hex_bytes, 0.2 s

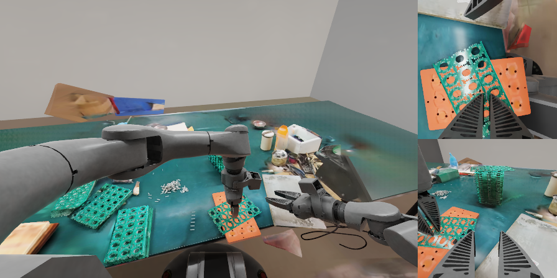R 271 567 493, -48 53 70, 82 0 57, 52. L 103 618 449, 7 100 1, 8 0 -100, 11. Base. Camera 654, 0 50 86, 100 0 0

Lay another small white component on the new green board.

8008008008008008008CA7377B975380C7FD808E64800800800
